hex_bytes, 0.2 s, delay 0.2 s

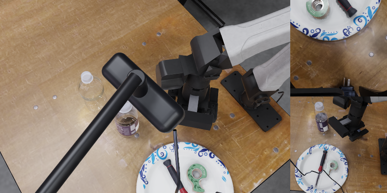R 125 744 310, -2 98 -22, -98 2 21, 74. Camera 821, 0 92 40, 100 0 0

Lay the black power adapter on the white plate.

7AF82381380F7AE7F5000
